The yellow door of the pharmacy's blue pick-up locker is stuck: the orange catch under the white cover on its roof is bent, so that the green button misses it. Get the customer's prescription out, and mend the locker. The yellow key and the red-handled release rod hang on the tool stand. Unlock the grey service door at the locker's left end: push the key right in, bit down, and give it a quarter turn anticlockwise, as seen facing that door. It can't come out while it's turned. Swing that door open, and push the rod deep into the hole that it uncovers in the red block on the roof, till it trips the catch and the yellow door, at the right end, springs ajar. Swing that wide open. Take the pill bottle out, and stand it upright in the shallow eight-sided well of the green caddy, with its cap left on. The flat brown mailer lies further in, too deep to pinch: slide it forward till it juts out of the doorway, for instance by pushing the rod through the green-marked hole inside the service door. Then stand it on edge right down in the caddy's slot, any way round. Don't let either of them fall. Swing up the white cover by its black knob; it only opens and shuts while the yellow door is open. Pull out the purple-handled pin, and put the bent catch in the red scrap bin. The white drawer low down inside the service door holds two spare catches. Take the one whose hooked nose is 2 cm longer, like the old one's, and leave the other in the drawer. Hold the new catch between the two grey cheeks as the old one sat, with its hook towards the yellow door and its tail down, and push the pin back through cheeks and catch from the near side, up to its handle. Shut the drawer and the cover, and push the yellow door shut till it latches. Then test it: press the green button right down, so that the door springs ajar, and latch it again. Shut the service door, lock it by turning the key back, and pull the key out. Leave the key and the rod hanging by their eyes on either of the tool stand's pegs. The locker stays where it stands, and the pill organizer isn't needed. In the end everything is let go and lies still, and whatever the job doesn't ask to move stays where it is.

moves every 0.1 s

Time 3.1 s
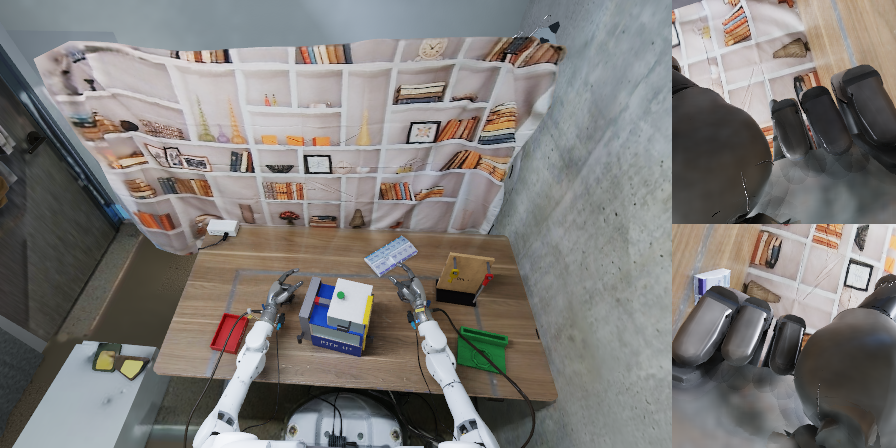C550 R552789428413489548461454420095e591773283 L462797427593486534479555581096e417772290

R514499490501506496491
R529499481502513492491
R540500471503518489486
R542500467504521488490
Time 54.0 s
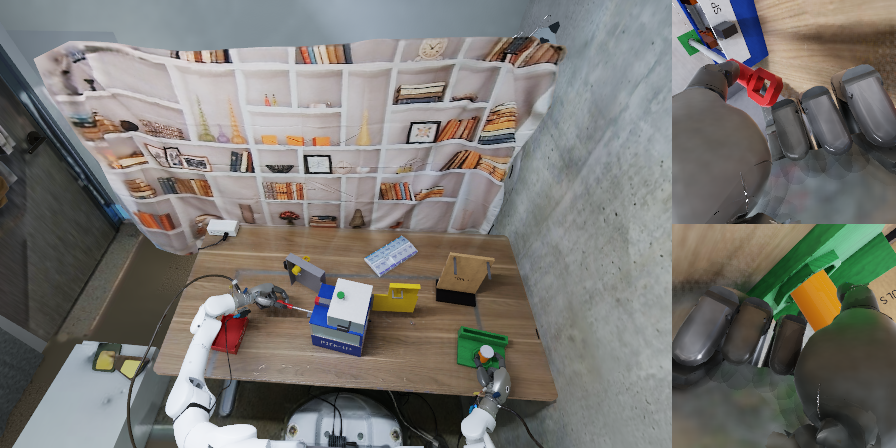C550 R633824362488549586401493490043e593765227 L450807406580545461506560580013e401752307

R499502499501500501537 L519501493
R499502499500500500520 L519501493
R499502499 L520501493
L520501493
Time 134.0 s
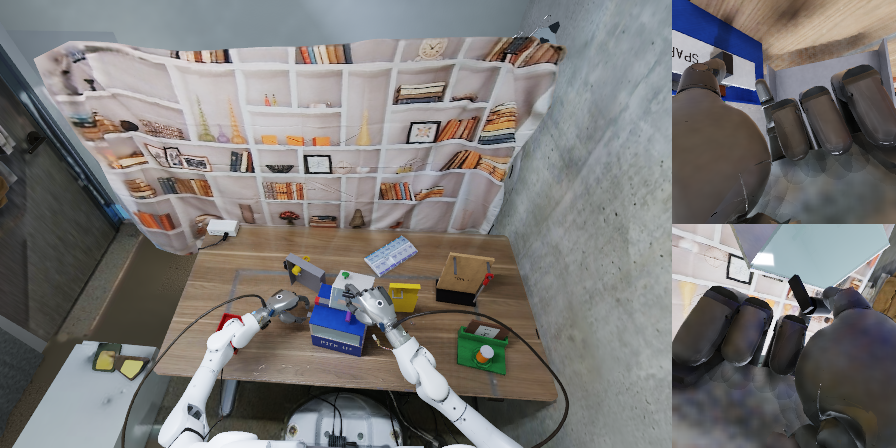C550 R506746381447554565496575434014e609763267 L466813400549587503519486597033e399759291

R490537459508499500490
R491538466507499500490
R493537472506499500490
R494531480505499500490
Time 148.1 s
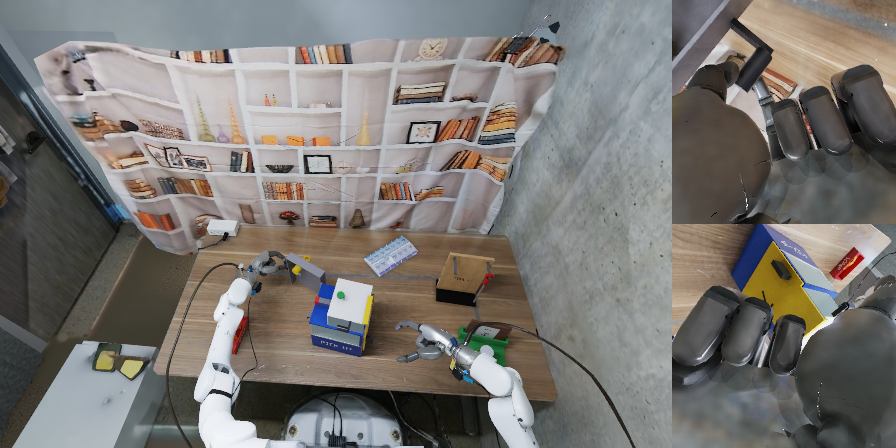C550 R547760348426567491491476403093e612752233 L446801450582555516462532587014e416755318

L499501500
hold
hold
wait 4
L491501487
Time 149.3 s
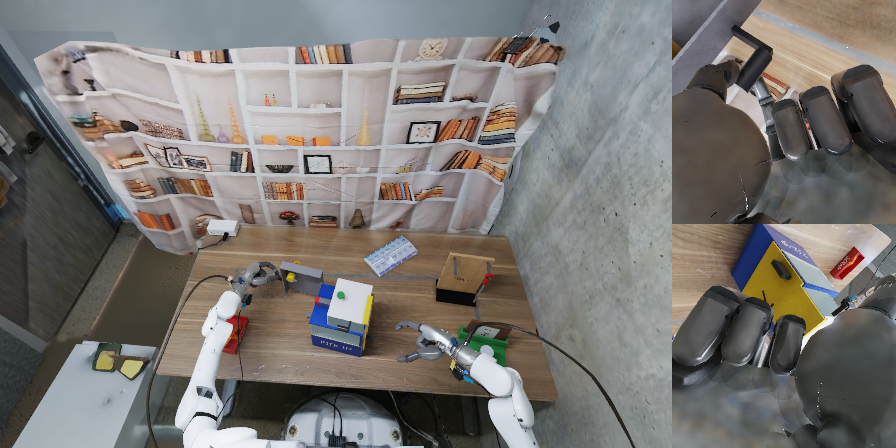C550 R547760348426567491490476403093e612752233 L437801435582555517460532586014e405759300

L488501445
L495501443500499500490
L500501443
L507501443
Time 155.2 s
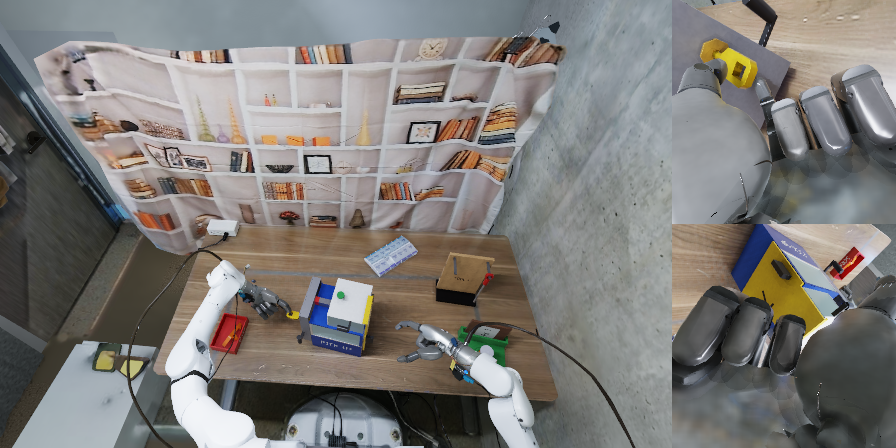C550 R547760348426567491490476403093e612752233 L454795392576516437487599510030e403733325

L520501495e496495499
L518501495e495493500
L513501495
L508500498500501501469
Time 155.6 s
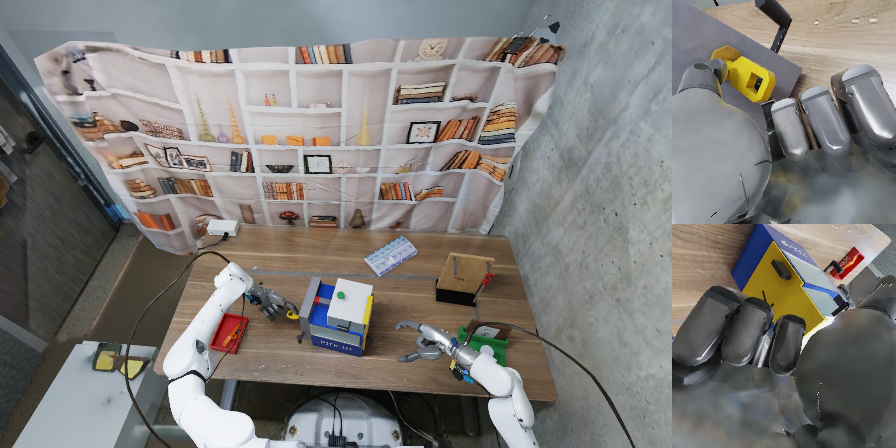C550 R547760348426567491490476403093e612752233 L460796390576516437487599510030e402732324

L504499499500501500469
L502500500
L502500500
L502499500
L502499500
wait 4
L500499500508499499496
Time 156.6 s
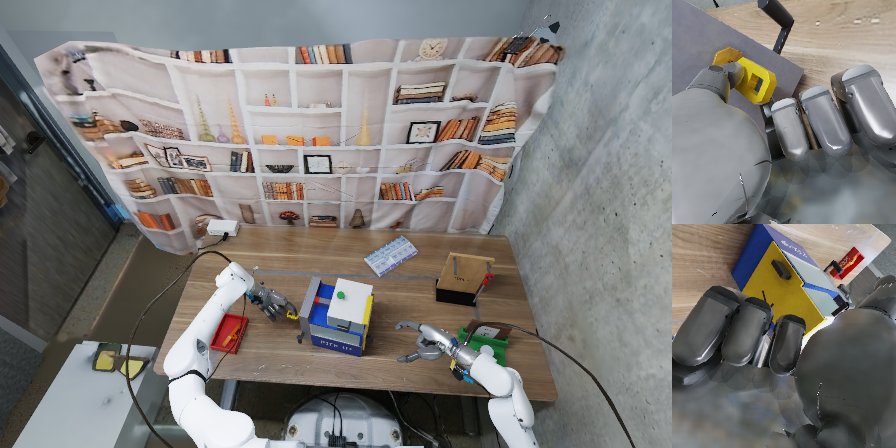C550 R547760348426567491490476403093e612752233 L461795390575517437488599512007e401732323

L500499500515499498496
L499499499518499497496
L499499499519500496496
L499500499519500496496
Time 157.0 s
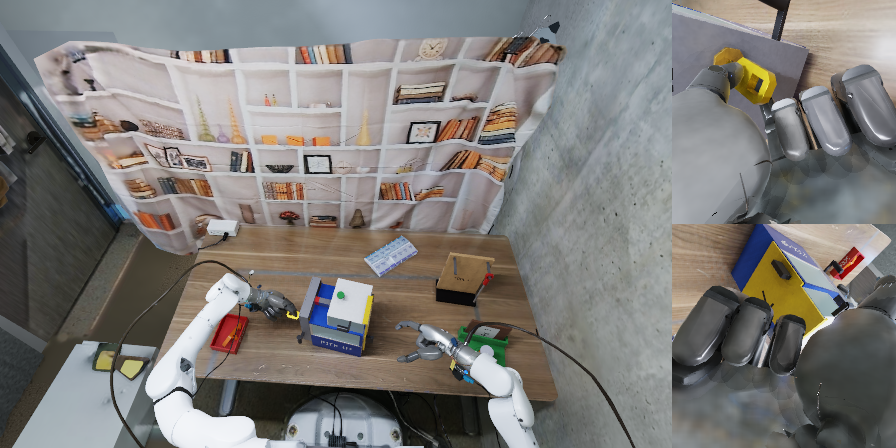C550 R547760348426567491490476403093e612752233 L461795390577527442493593535007e393735312

L499500499518500496496
L499500499518500496496
L499500499518499496496
L499500499518499496496
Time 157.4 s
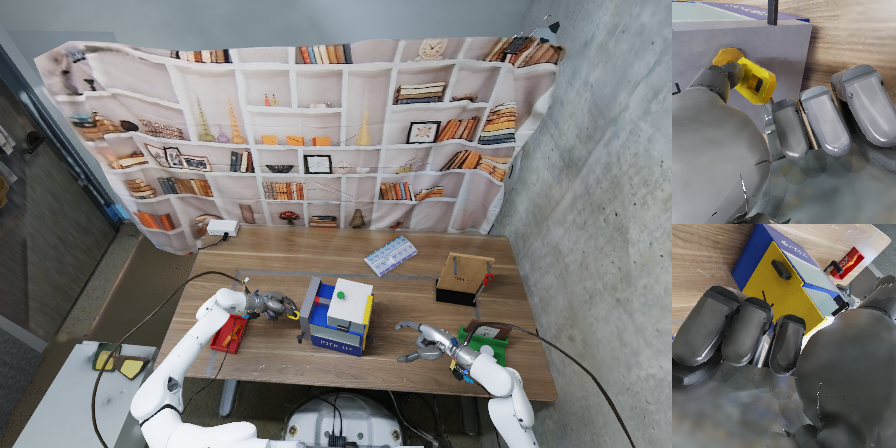C550 R547760348426567491490476403093e612752233 L461795390579536451499582557007e387736301

L499500499518500496496
L499501499518500496496
L499501499518499496496
L499501499517499496496
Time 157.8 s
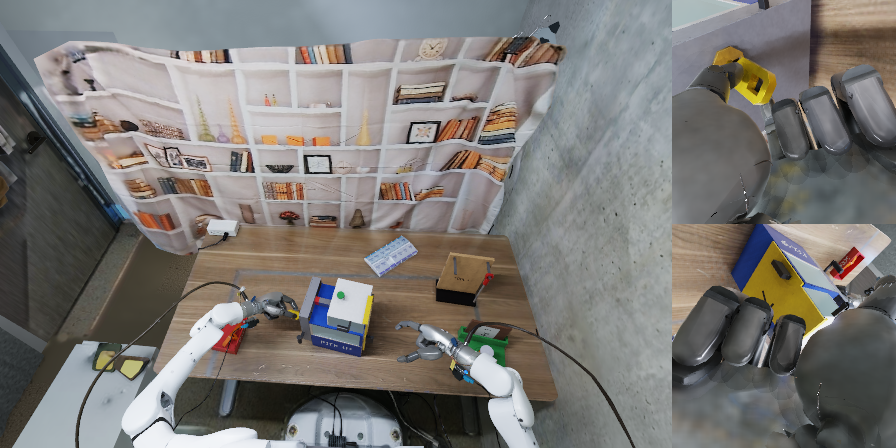C550 R547760348426567491490476403093e612752233 L461795390582542461504564577007e385738293

L499501499517499496496
L499501499518500495496
L499501499518500495496
L499501499517499495496
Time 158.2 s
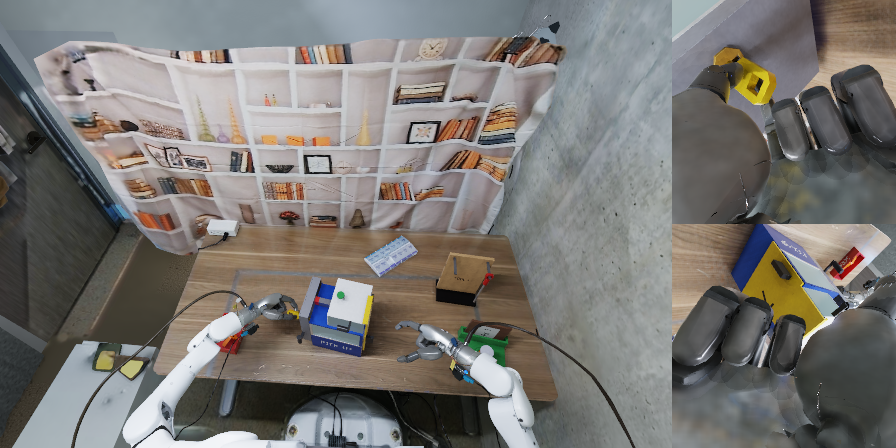C550 R547760348426567491490476403093e612752233 L461794390584546472508542590007e385742288

L499501499517499495496
L499501499517499495496
L499501500517499495496
L499501500517499495496
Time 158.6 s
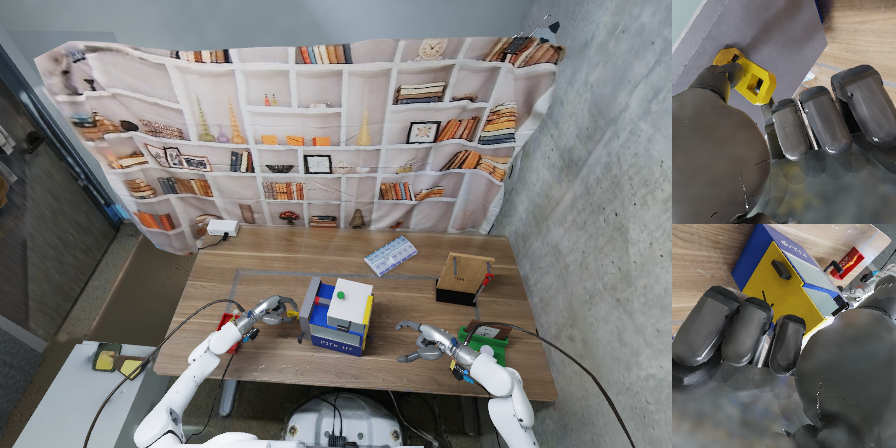C550 R547760348426567491490476403093e612752233 L461794390588545484510517598007e390750287

L499501500517500495496
L499501500517500495496
L499501500517500496496
L499501501517499496496
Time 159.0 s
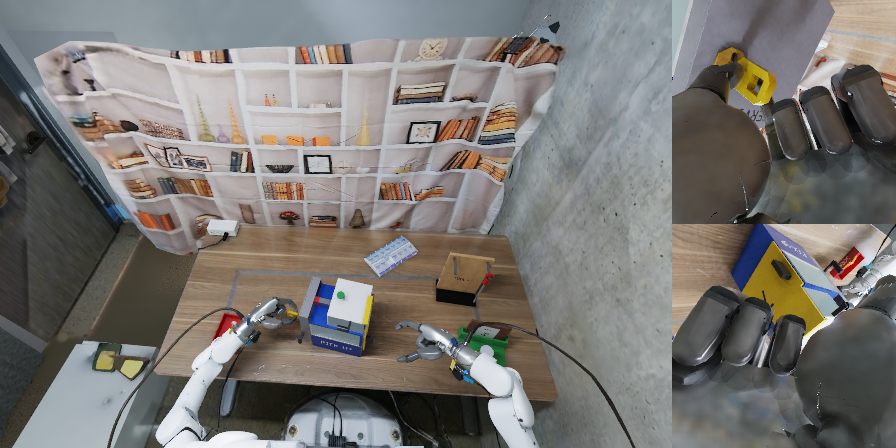C550 R547760348426567491490476403093e612752233 L461794390590542493510495599007e398758291

L499501501517499495496
L499500501510500497496
L499500502
hold
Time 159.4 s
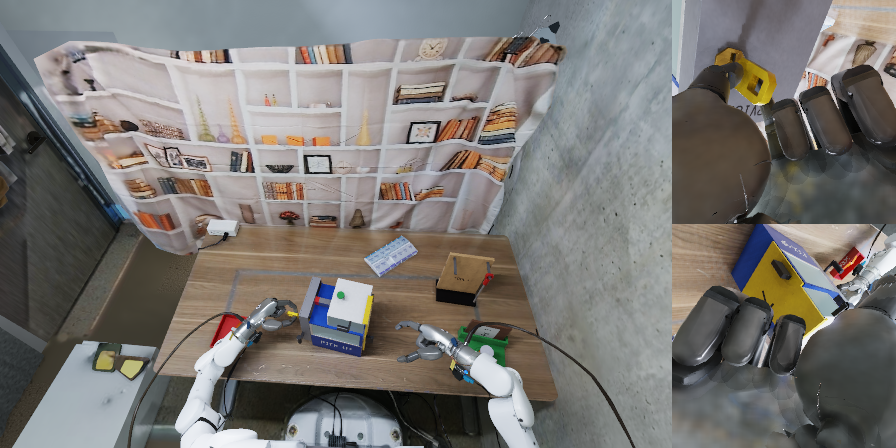C550 R547760348426567491490476403093e612752233 L461794389592538499510479597007e407763298

hold
hold
R508499517509503499491 L494501502496500500496
R515498534518507497491 L489501503492500499496
R516499540523513495487 L485501503494500500496
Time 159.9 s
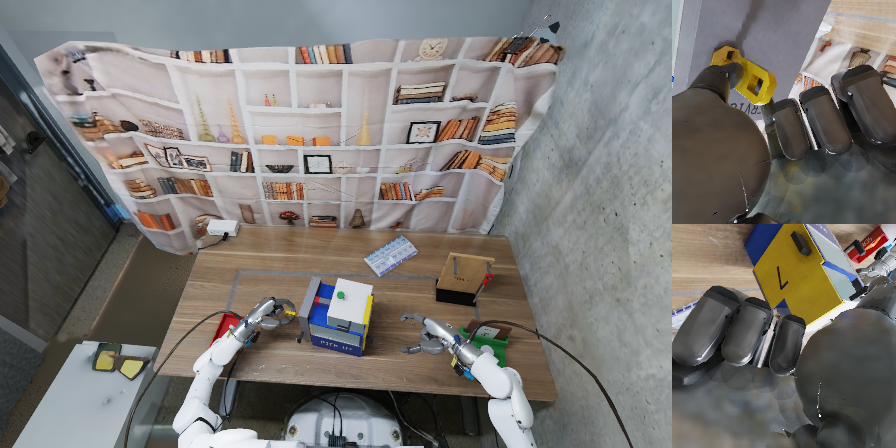C550 R551760355428569504485490402085e610754233 L459794390593537497509485598007e405762298

R513498537526515494491 L484501503
R506497530526516493489 L481499504498500501496
R503498526525517493492 L480498505497500501496e500496508
R498497522525517493490 L483485508493500504496
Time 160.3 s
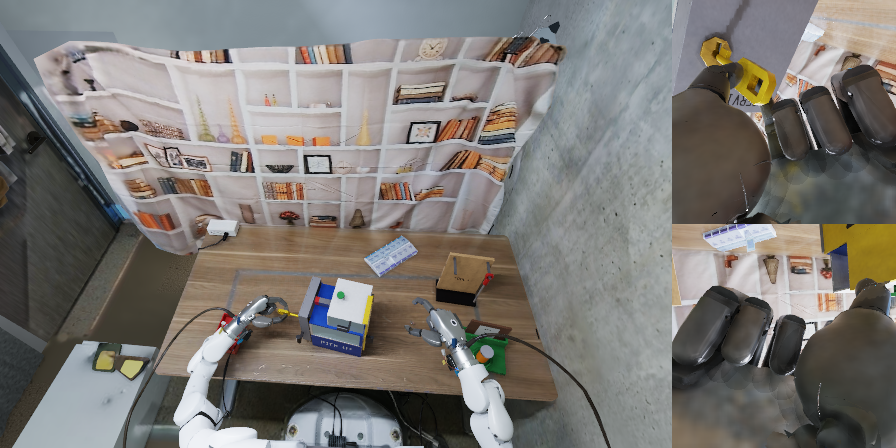C550 R559757370445568548462531413067e601760226 L452794392592538495510489599007e406760301

R496497521524517493493 L486470512490500506496
R493497520523518492491 L495454514493501508496
R493497521522519492493 L507451515497503510496
R490496521521519491490 L520446516500503509496
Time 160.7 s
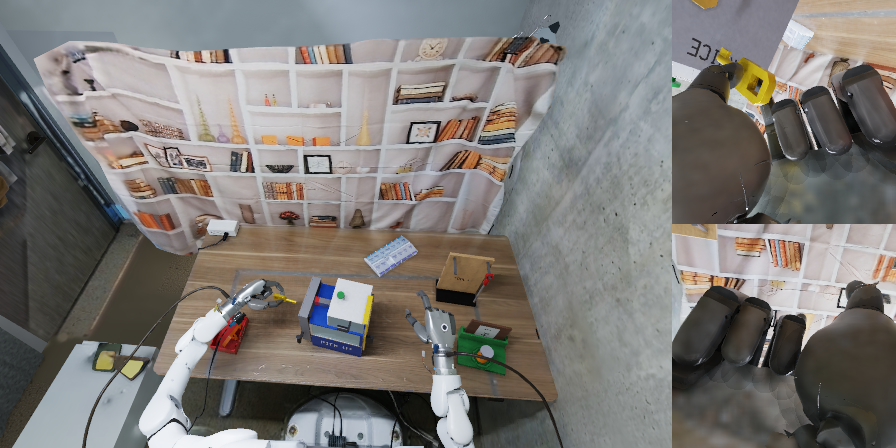C550 R560754379475551582450566444052e589767227 L450780399588547490510501599007e390748294

R488495522520520490492 L527442517502502508496
R486494522518519490491 L539445513504501507496
R484494522515517489494 L548451509505500506496
R485494521512515489493 L557462502506499505496
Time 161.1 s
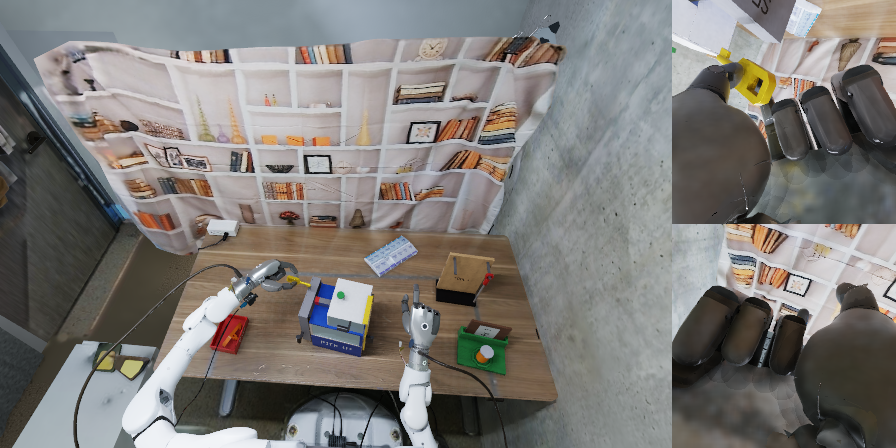C550 R558750388512526596454587482035e572778240 L466759406582557494509498600007e385737295

R486494520510513489495 L561468499507498503496e502504501
R491498512505507494500 L564476496506498502496e507513504
R495501506 L566480495506497501496
L568486494506496501496
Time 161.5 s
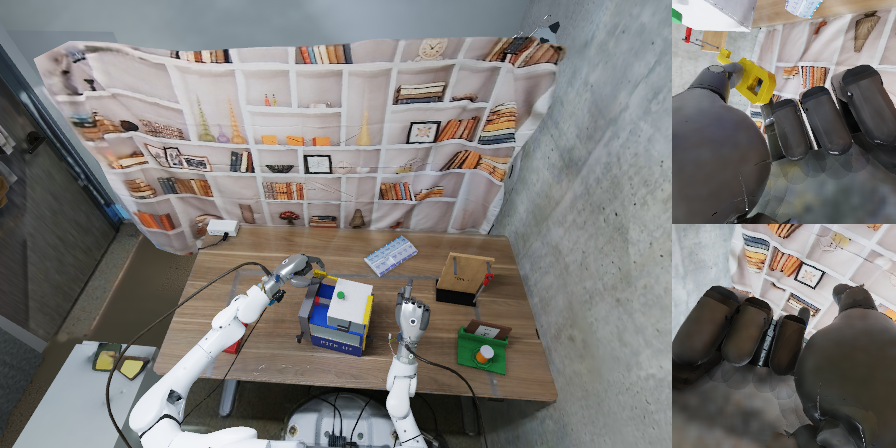C550 R555749392522519596460591491031e565781248 L487752406579561503504490599007e387740296

L570488493506496501496
L570491492504496501496
L570492492504496501496
L571493493504496502496
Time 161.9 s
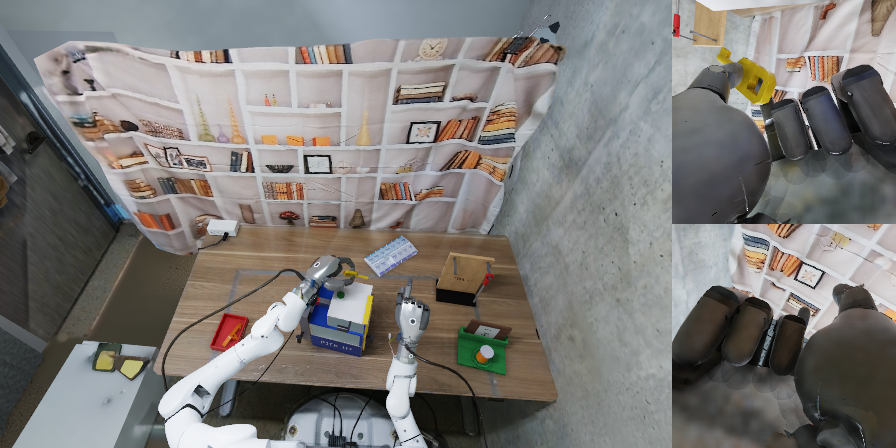C550 R555749392522519596460591491031e565781248 L516749404576563516495482598007e401751307

L572495494502497503496
L571496494501497504496
L570497495501497506496
L561498496499498506496
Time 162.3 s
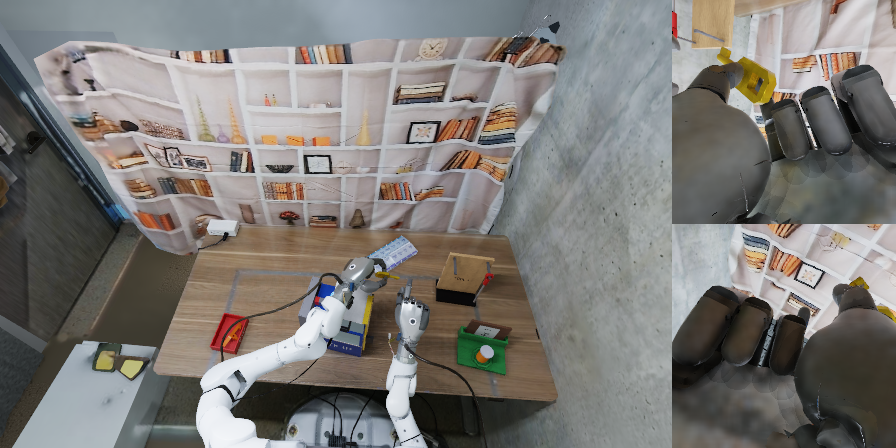C550 R555749392522519596460591491031e565781248 L539748403571567522490479597007e419756319

L553499497498499506496
L528498500500499504496
L511498499
L499501502
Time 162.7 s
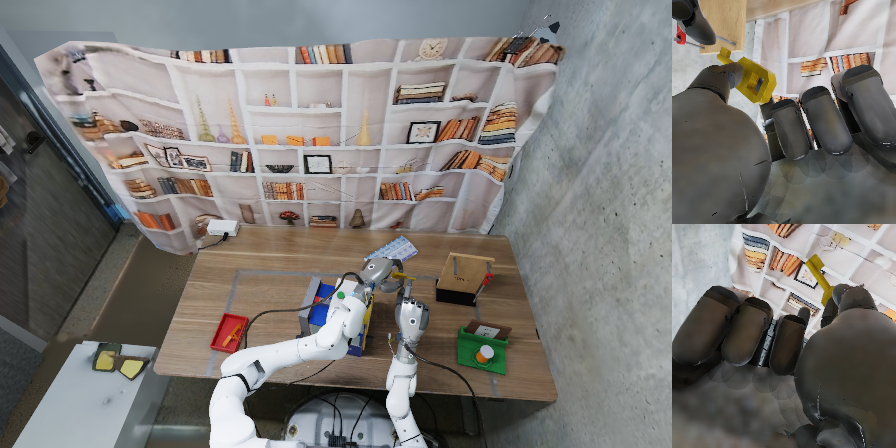C550 R555749392522519596460591491031e565781249 L552748401567571522490480597007e431753327

L499501501
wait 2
R502501509501499500500
R504503518
R505504520501499500500
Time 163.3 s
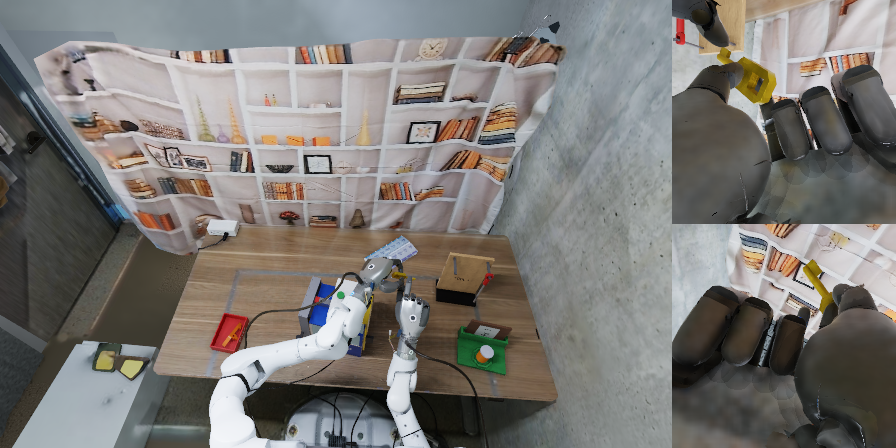C550 R556749396521518596460591492031e565782252 L552748401567571522490480597007e431753327

R504502518
R504502517
R504502516
R503501510500500500470
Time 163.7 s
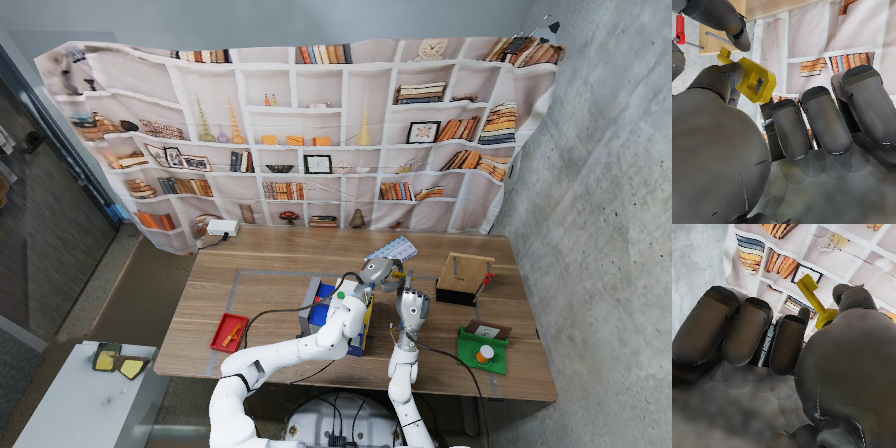C550 R557750402521518596460591492031e566782257 L552748401567571522490480597007e431753327

R502500504500500500470
hold
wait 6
L500501500500501500531
L500501500500501500531
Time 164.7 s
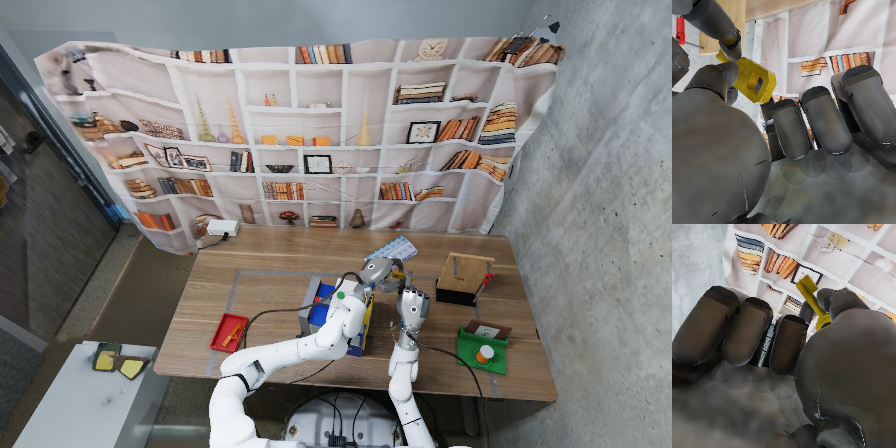C550 R557750403521518596460591492006e566782258 L552748401567571522490479597022e431753327

L500500500499500500520
hold
hold
hold
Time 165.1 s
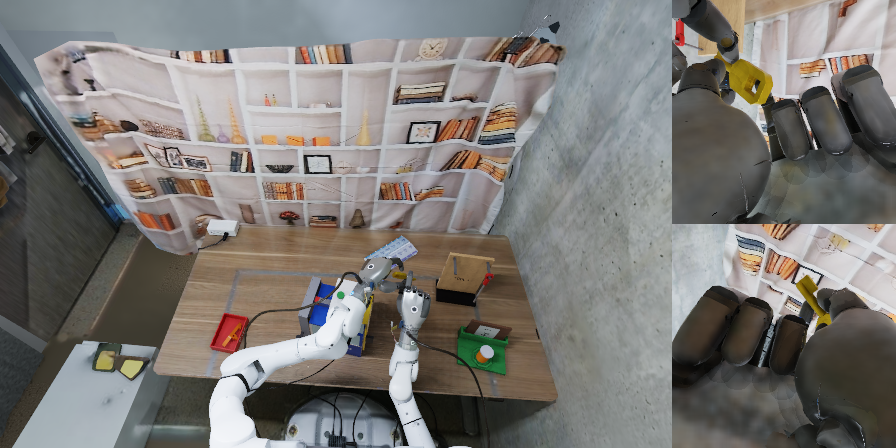C550 R558750403521518596460591492006e566782258 L552748402566572521490480598033e430753326

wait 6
L488495499
L476490498
R511506500501498502497 L463485500
R522512500502495504497 L459485498
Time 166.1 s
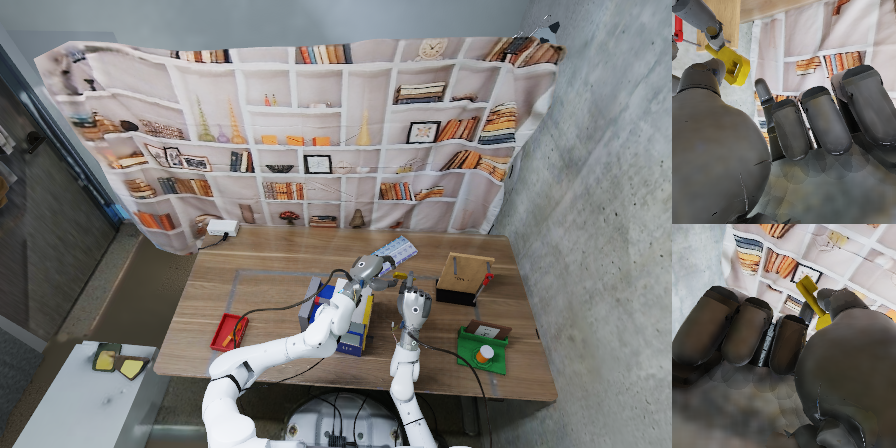C550 R559751403517517597458590492006e568782258 L542744401567572521490481598033e423752324

R535523501504489510497 L454489497501497499500
R539527500506483516497 L451495495500495498500
R544531502505483521497 L445501492499495498506
R545531505504483525497 L439501492499496498506
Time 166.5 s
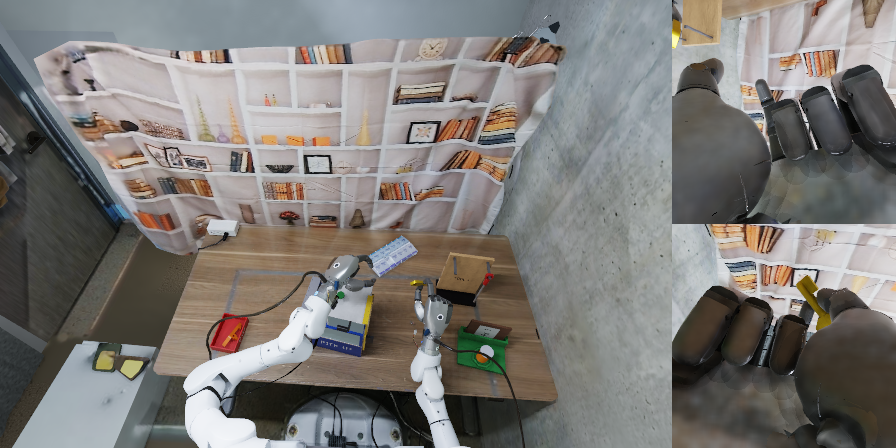C550 R573762402490509599437576487006e578780259 L523741399568570523486481597036e408751315

R544530508502486528497 L435500493500496498506
R544530510499488529497e498501519 L433500493501495499500
R540529511495493530497e486504511 L433502491501494500505
R542528511491498531497 L434502490501494501500
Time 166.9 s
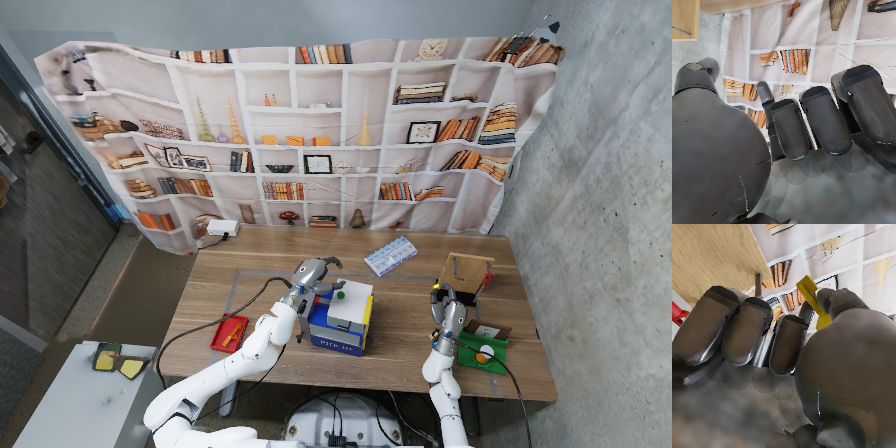C550 R587772405473502596416548475006e579780264 L501740397568568527480481596042e392747299

R537524512487505528497 L437502489501492502505
R532520513483511524497 L438502488501490503500
R523511511484515518497 L448502487499490504500
R519504510486518513497 L455504488497490505500
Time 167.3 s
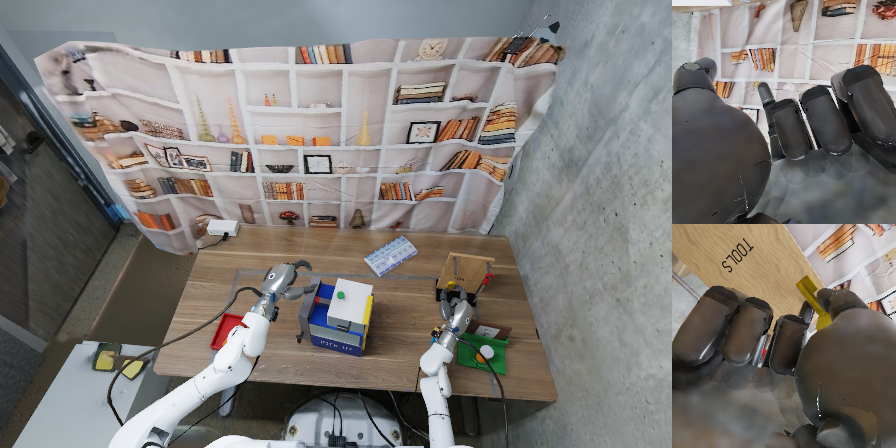C550 R602783411487517598401508485006e568782263 L475739394561570537468479593046e382738280

R513500510488518508497 L475503492498494503500e499502481
R508497510490516506497 L492503496e502507492
R503496507495509503497 L500503498
R499495504 L500502500
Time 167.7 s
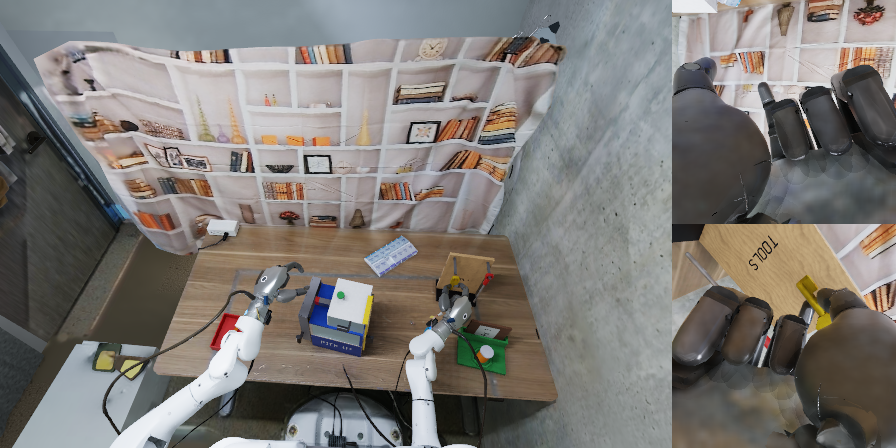C550 R605783414502528596400501502006e559782270 L471739393559571538465480592046e381739275

L500502500
L500502500
hold
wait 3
R501500503
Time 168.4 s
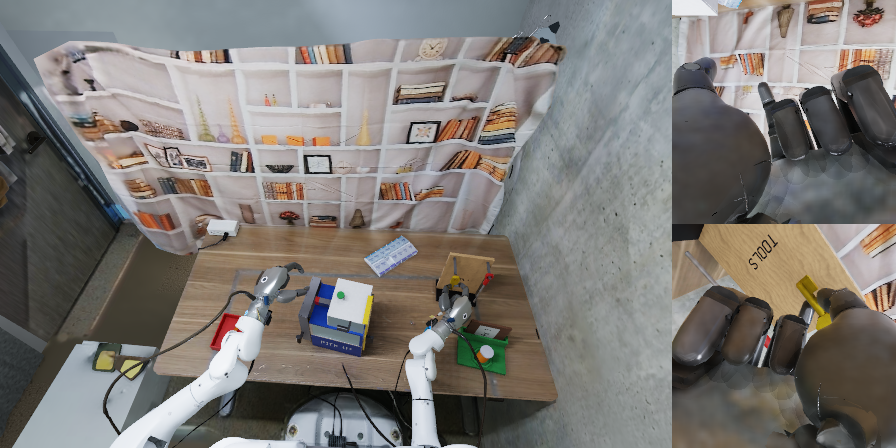C550 R605783414503528596400501502006e559782270 L471740393559571538465480592046e381739275

R501500506501500501497
R502499508
R502500508
R502500508
